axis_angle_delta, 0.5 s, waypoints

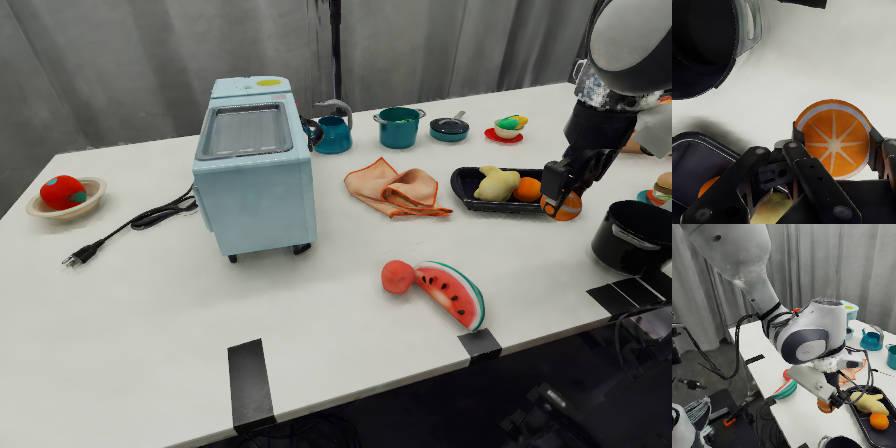R 404 -116 113, 1 -2 -100, -7 100 -2, 44. Camera 150 376 442, 72 -29 -63, -40 -91 -4

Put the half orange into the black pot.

position: -7.7 -11.4 2.3; rotation: 0.77 0.24 0.59 1.4; gripper: 0.5
